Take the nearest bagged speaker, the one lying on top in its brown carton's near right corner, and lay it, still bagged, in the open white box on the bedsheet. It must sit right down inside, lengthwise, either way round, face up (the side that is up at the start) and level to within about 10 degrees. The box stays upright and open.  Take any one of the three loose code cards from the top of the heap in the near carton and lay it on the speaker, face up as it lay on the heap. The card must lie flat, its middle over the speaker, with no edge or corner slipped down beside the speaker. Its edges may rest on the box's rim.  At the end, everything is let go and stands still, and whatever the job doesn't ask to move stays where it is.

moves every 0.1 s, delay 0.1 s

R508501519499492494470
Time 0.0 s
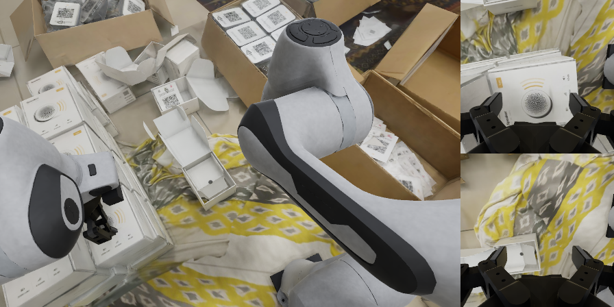C563 R524639322498600502542502409085e574557214 L434642282502600500541499409085e481556175

R516502539498484488470
R520503553496482485474
R519502552496482486483
R520499547497481486492
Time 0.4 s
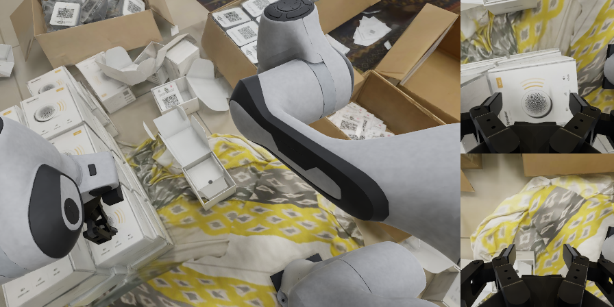C563 R530640337513599500560492421059e567551229 L434642282502600500541499409085e481556175

R520499546497481486500
R520503548496482486500
R520503549497482486500
R520502548497481485500
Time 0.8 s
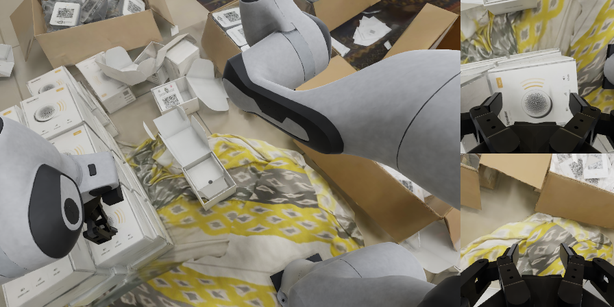C563 R538641356533594502577475441055e560549247 L434642282502600500541499409085e481556175

R519502548498481486500
R518506549497482486500
R519507550497482486500
R520507550497481486500
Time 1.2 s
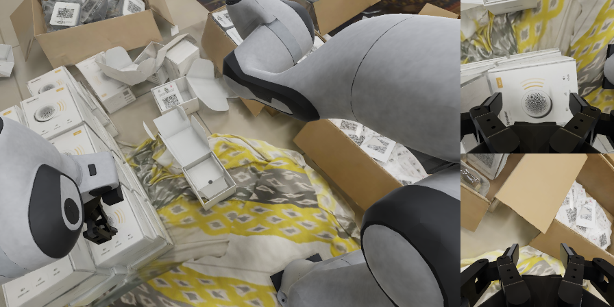C563 R547643378552585511583454468055e553551264 L434642282502600500541499409085e481556175

R519508550498481486500
R520511549498481486500
R518513549498481486500
R518516549497481486500
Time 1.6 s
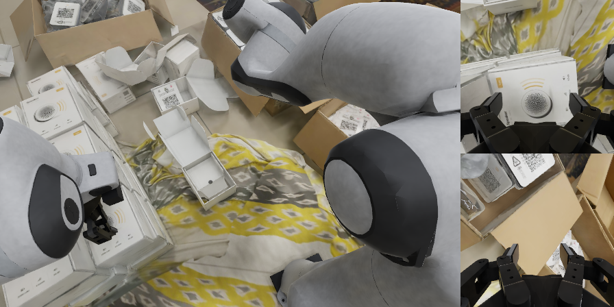C563 R554648398563574525577437492055e550555277 L434642282502600500541499409085e481556175

R519516550497481486500
R517516546498483488500
R515515541499485489500
R511510531499488491500
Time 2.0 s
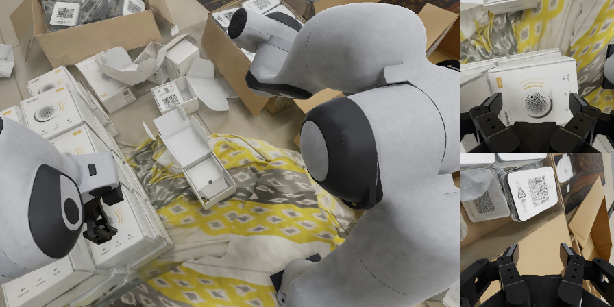C563 R560653415567564537565425511055e548561288 L434642282502600500541499409085e481556175

R508508525499491493500
R505505517499494496500
R503503512500496497500
R501502505
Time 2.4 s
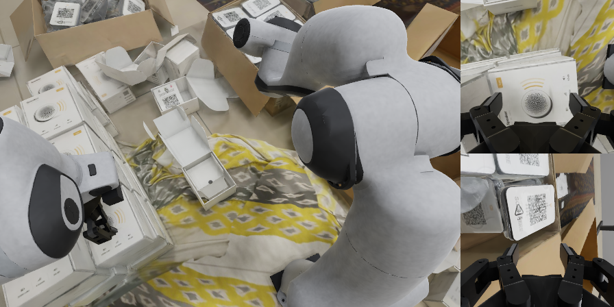C563 R564656424568559544557420519055e547565294 L434642282502600500541499409085e481556175

R500501502
hold
hold
R503511504501497499500
R508521508501494497500
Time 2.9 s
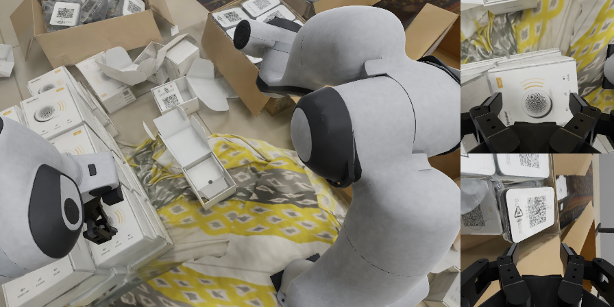C563 R564657425568558546555419520055e547566295 L434642282502600500541499409085e481556175

R511530508501493497500
R510528508502494497500
R504520505502496498500
R501518502
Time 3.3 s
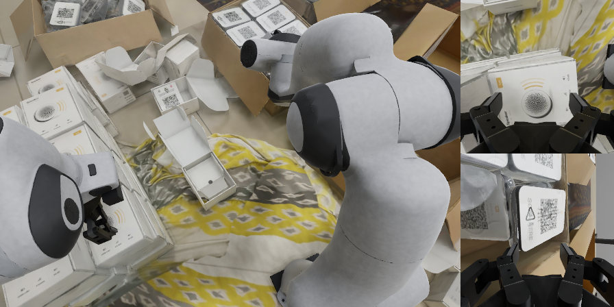C563 R567667427566554552550417523055e547569299 L434642282502600500541499409085e481556175

R499511501
R502507503
R505507505
R504508503
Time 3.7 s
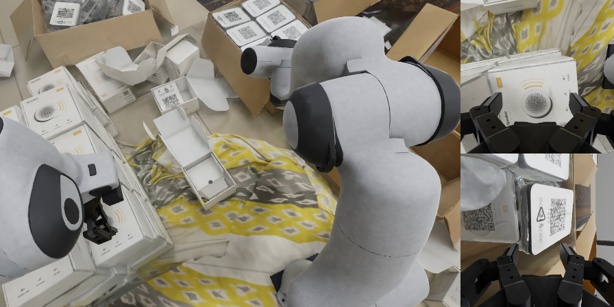C563 R568672428566554553550416523055e546571301 L434642282502600500541499409085e481556175

R504506504
R503502505
R505503505
R505506506
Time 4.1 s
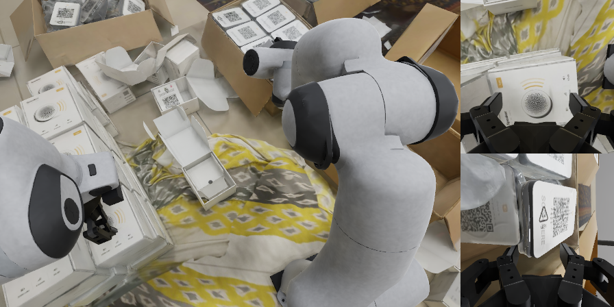C563 R570674429566553553550416522055e546573303 L434642282502600500541499409085e481556175

R505505505
R504504505
R503503503
R501502502
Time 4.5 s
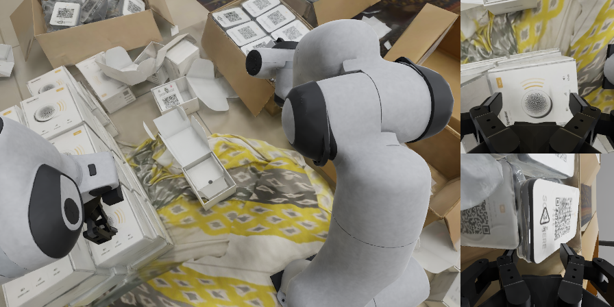C563 R572676431566553553550416523055e547574304 L434642282502600500541499409085e481556175

hold
hold
hold
R500500501500500500460
R500500501500500500460
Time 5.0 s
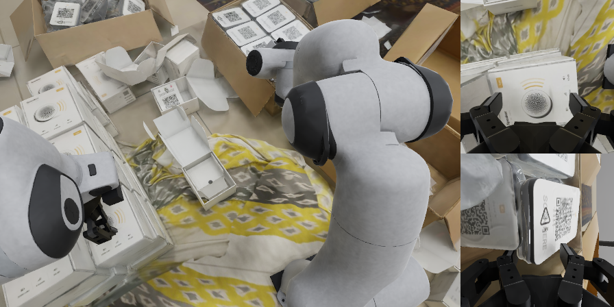C563 R572676431566554553550416523053e547574305 L434642282502600500541499409085e481556175

R500500501500500500460
R500500500500500500460
R499502499500500500463
R500502499499500500464
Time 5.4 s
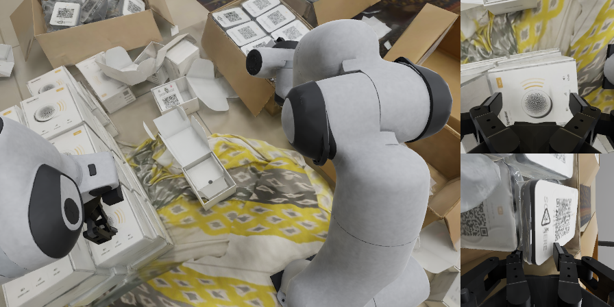C563 R572675432566553553550416522036e547574305 L434642282502600500541499409085e481556175

R500502499500500500464
R500502499
hold
hold
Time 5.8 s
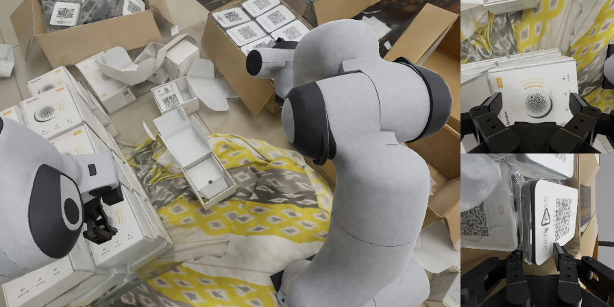C563 R572675431566553553549416522036e547574305 L434642282502600500541499409085e481556175

hold
R499494499
R498487499
R498479498
R498475498500500500465
R498466498500500500468
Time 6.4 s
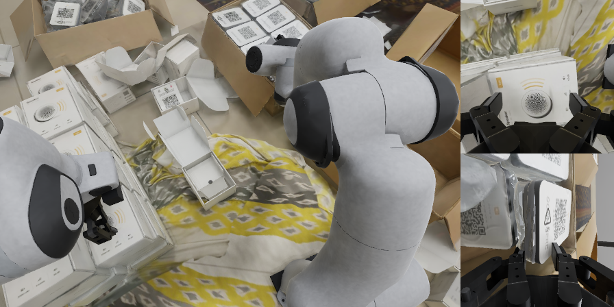C563 R571671431565554553550416523031e547572303 L434642282502600500541499409085e481556175

R497458497500500499470
R494448495500501499473
R492446493500501499475
R489448485500505499478
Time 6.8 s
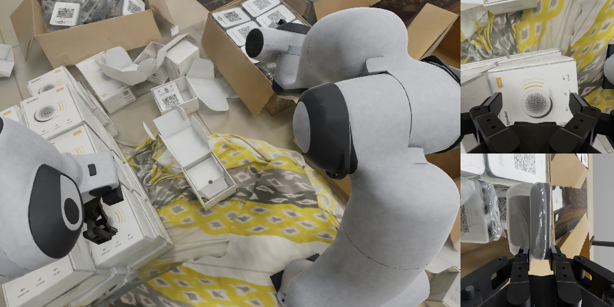C563 R569656430565554553550417523023e548566296 L434642282502600500541499409085e481556175

R488449478500510499478
R484463466498517500478
R480474460498521500490
R482487458498524499490
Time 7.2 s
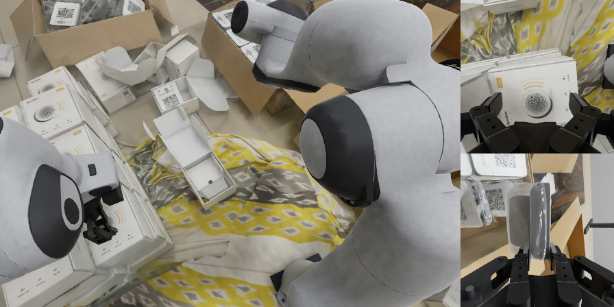C563 R563641419573556540555418515023e547561288 L434642282502600500541499409085e481556175

R482491460499524499490
R483493461499524500490
R484492461499523500490
R483492459499523500490
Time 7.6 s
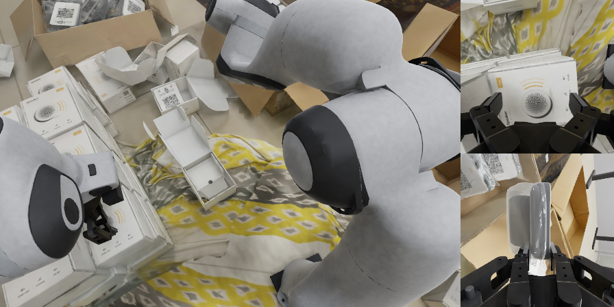C563 R555640399582557508557418495023e541562288 L434642282502600500541499409085e481556175

R482493459499523500490
R481496460499523500490
R482498460498523500490
R482502460498524500490
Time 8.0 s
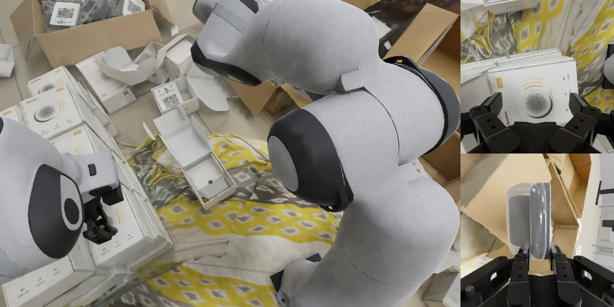C563 R549641383580557483554418480023e538564290 L434642282502600500541499409085e481556175

R482504459499524500490
R481510460499523501490
R481514459498523501490
R481521459498523500490
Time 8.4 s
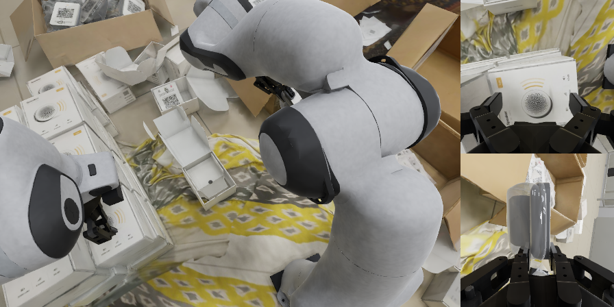C563 R541646366569558456546418465023e536567293 L434642282502600500541499409085e481556175

R482527459498523500490
R483533461499521500490
R484535463499520501490
R485538466499519501490
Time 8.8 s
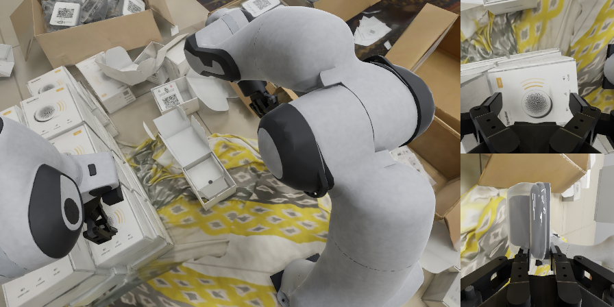C563 R533662348548557433532418453023e536569295 L434642282502600500541499409085e481556175

R484540466499519501490
R486536471499516500490
R487531473499515500490
R490523480500512500490
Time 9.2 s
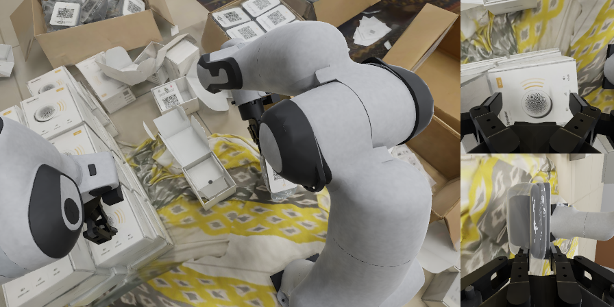C563 R527679335530555422519417448023e537570297 L434642282502600500541499409085e481556175

R492518484500509501490
R496509490500505500490
R496503493500503500490
R498498498
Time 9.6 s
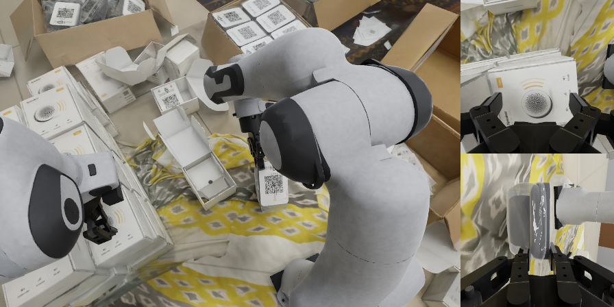C563 R525686330522556420515417446023e537570297 L434642282502600500541499409085e481556175

R499495500
R500494500
R500494500
R500494500
R500495500
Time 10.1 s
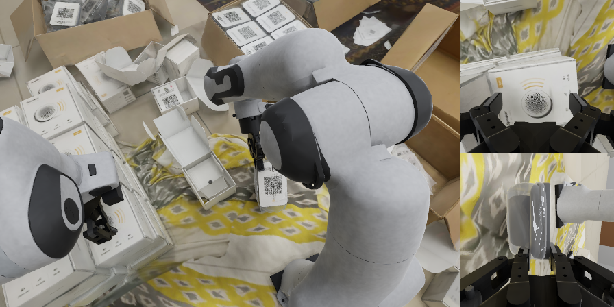C563 R525686330521556420515417446023e537570297 L434642282502600500541499409085e481556175

R500496500
hold
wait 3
R500510499500497498490
R501521498501495496490
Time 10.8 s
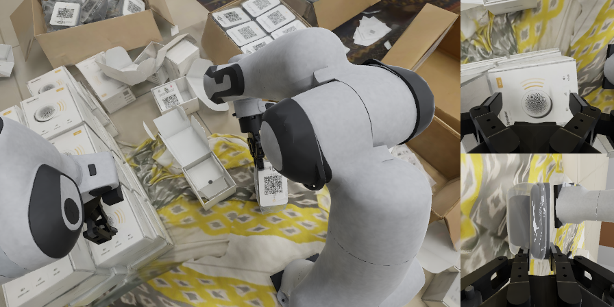C563 R525686330522556420515417446023e537570297 L434642282502600500541499409085e481556175

R500529498501493496490
R499525498501494497490
R501516500501496498490
R500511503502498499536
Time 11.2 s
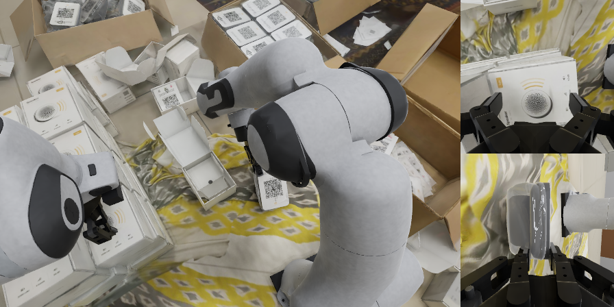C563 R525695329532555423515417447023e533574300 L434642282502600500541499409085e481556175

R499510503501499500536
R499510503500500500535
R499508503500500500526
R499507503500500500517
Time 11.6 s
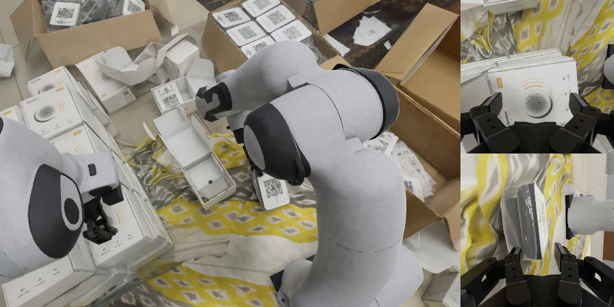C563 R525698329533555424515417446045e532576301 L434642282502600500541499409085e481556175

R498507504501500500509
R499509504
R499509504
R499506502
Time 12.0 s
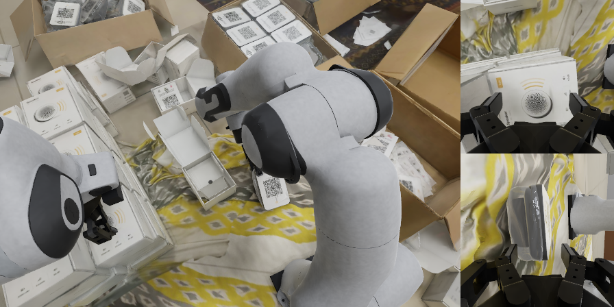C563 R525700331534555424514417446058e531578302 L434642282502600500541499409085e481556175

R499503502
R500502501
R500503500
R500503500
R500503500
R500502500
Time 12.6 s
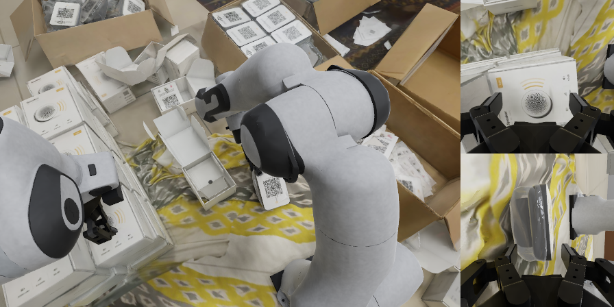C563 R525701331534556424514417446058e531578303 L434642282502600500541499409085e481556175

hold
hold
R497497505
R495493511
R498486514502503501500
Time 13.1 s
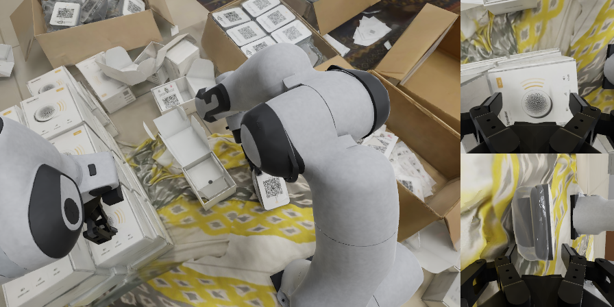C563 R524701333533556424515418445058e532577302 L434642282502600500541499409085e481556175

R503482512505506502500
R513479502509511504500
R518478494512514505500
R520480488513515505500
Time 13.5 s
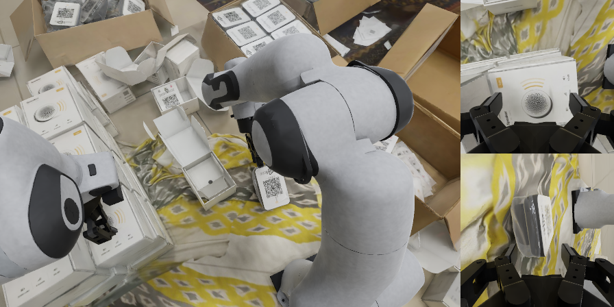C563 R526694336523564427511423437058e536572299 L434642282502600500541499409085e481556175

R520482490513515505500
R517486491512516505500
R516488491511517505500
R514494491509517506500
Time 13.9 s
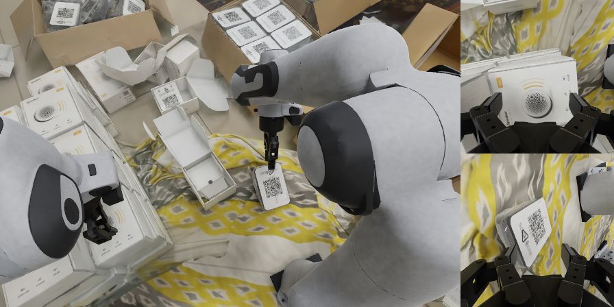C563 R535686333499578438498438422058e548558283 L434642282502600500541499409085e481556175

R512497491508517506500
R510501491506518507500
R510502491505518507500
R508504491505518508500
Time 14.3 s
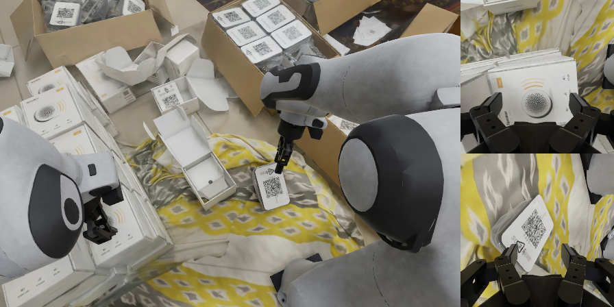C563 R540686329477582448482444419058e556553273 L434642282502600500541499409085e481556175

R507506491504518508500
R506509491503518508500
R506510492503518508500
R505511493503518508500
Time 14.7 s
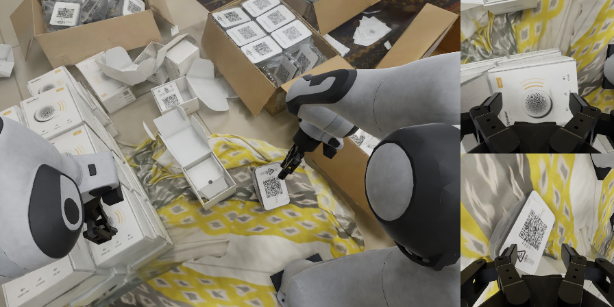C563 R543688327458581459469445422058e560551268 L434642282502600500541499409085e481556175

R505511491503518508500
R505511492502518508500
R505511493502518509500
R505511493503518509500
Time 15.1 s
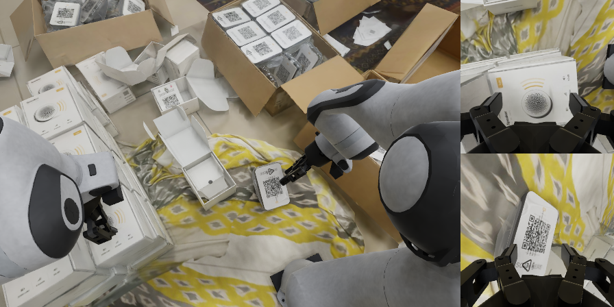C563 R546693323440576475455443431058e563551267 L434642282502600500541499409085e481556175

R506512493503518508500
R503508495502510504500
R502506497501509504500
R502506500501511505500
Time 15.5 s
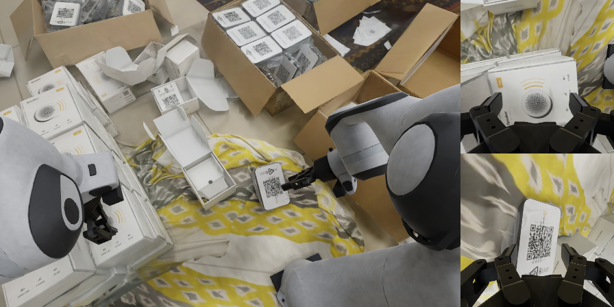C563 R548697321430571491447440441058e565552268 L434642282502600500541499409085e481556175

R504508496501512506500
R503505496501506503500
R500502500501504502500
R500502500501507503500
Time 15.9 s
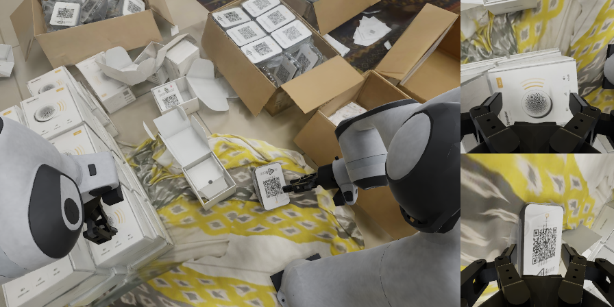C563 R549699319426567500444437446058e566552270 L434642282502600500541499409085e481556175

R503505497501509504500
R504506496502508505500
R502504499501506504500
R500502500501503502500
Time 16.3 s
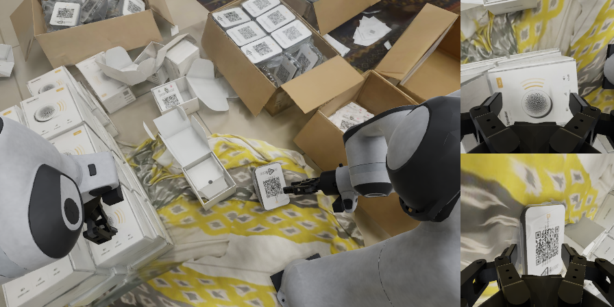C563 R550701318423562510441435452058e567553272 L434642282502600500541499409085e481556175

hold
R500499502
R500499501
hold
R494504503499498501500
R488509504498496502500
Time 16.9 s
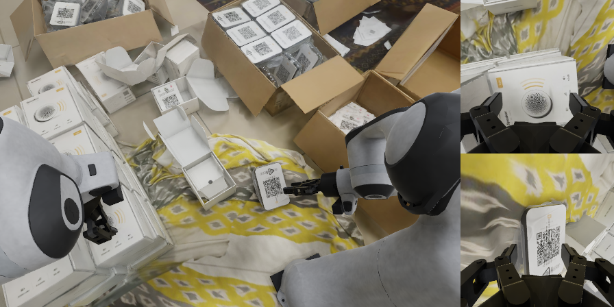C563 R550701318422562511441435452058e567554275 L434642282502600500541499409085e481556175

R485514505498494503500
R486515505499495503500
R491510504
R493506502
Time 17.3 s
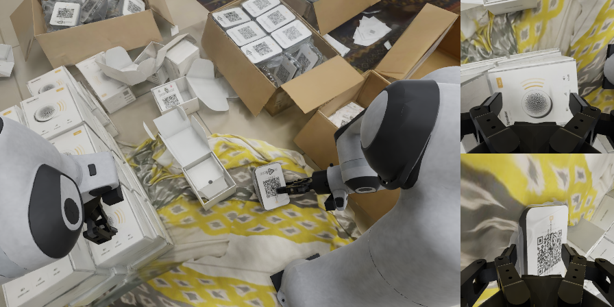C563 R544706320419559504447431450058e564558284 L434642282502600500541499409085e481556175

R493504501
R493506501
R496505500499499500460
R499503500499499500460
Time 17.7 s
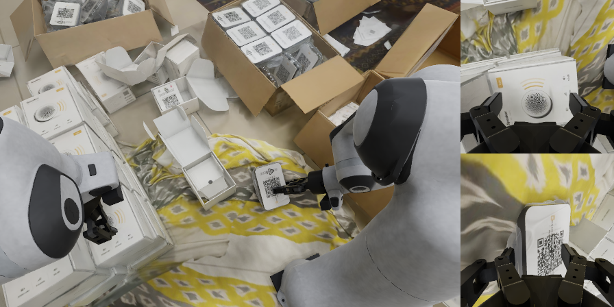C563 R541708320419559504447431450054e564559286 L434642282502600500541499409085e481556175

R501500501500500500460
R500500500500500500460
R501501499500500499463
R503503500500500498466
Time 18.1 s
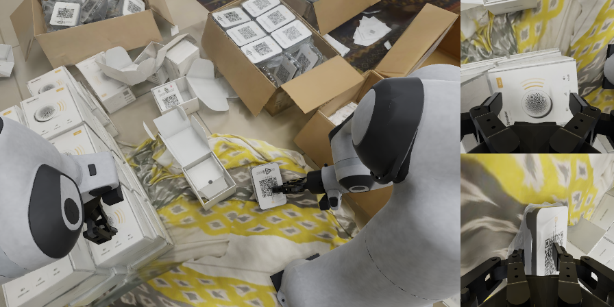C563 R541707320419558504448431450034e563559286 L434642282502600500541499409085e481556175

R503503500500500498466
R502503500500500499466
R502503500
R502503500
R502503500
R502503500
R501496499499499501490
R499489499498498503490
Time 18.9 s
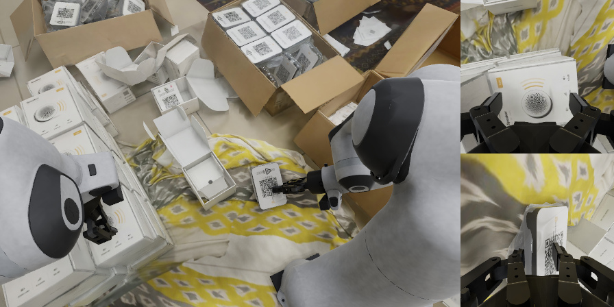C563 R541707320419558503448431450034e563559286 L434642282502600500541499409085e481556175

R498481498498497505490
R496477499498497507469
R489469500497497505472
R482463501496497503475
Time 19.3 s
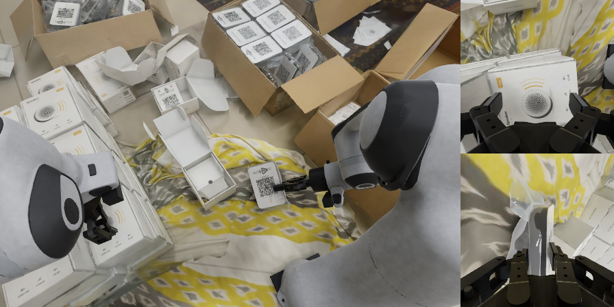C563 R540701319416554499454427450024e564556281 L434642282502600500541499409085e481556175

R475456501496497500477
R473457500496497499478
R475460499495497499478
R474459500495497499490
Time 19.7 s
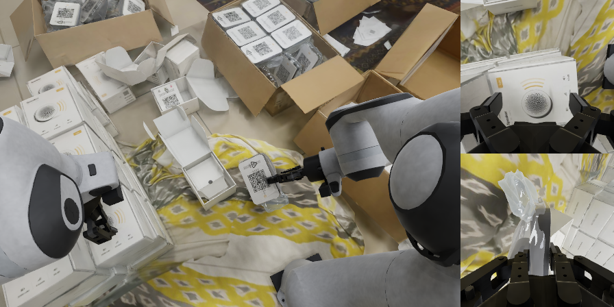C563 R532686320417555493455425453023e565551263 L434642282502600500541499409085e481556175

R467464501493496498490
R460467501492496498490
R451482501490495497490
R448492503490495497490
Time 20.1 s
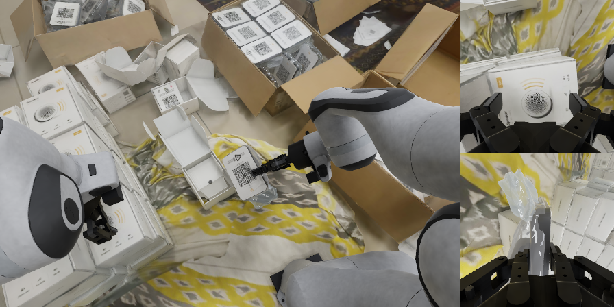C563 R518673321420557483454422458023e564549251 L434642282502600500541499409085e481556175

R449500504490494497490
R453502505491495497490
R464500505493496498490
R471498503494497499490
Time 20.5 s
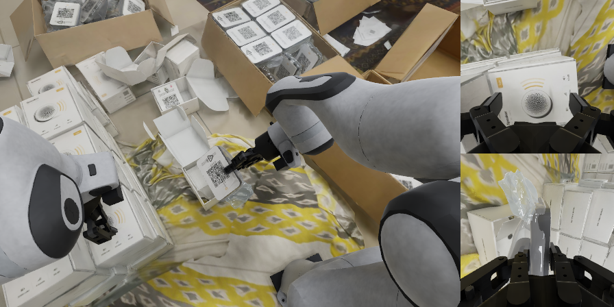C563 R499674322425559470452420464023e558549259 L434642282502600500541499409085e481556175

R481498501495498499490
R487498501497498500490
R494497499
R497496498
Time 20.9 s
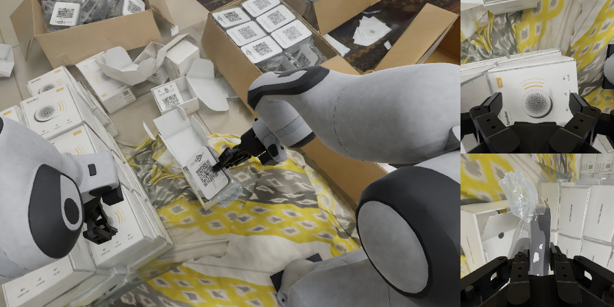C563 R492674323427559465451420466023e555550263 L434642282502600500541499409085e481556175

R498496498
R498496498
R498496498
R498496498
R499497499
R500498500
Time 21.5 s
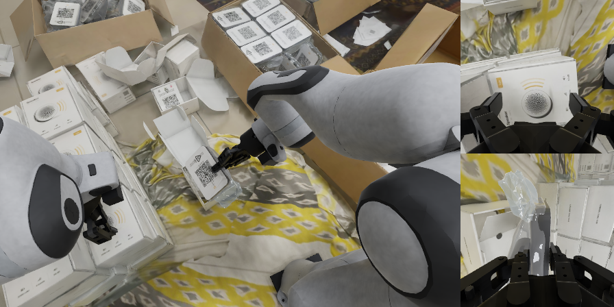C563 R491674322427559465451419467023e555550263 L434642282502600500541499409085e481556175

hold
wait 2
R497509502
R494518504500500499490
R493525506501500498490
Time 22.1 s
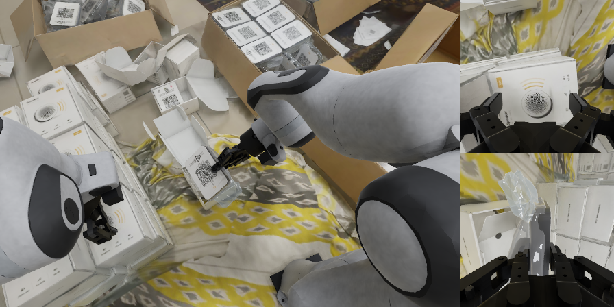C563 R491675323427558465451419467023e554551264 L434642282502600500541499409085e481556175

R493524505
R496516503
R499514501
R500514501
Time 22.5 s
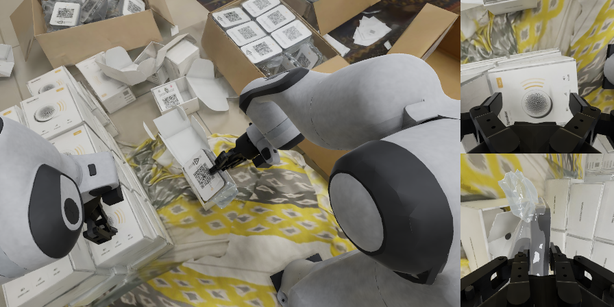C563 R489683324428560465450420467023e550553272 L434642282502600500541499409085e481556175

R499514501
R499514501
R499514500
R499509500501500500520
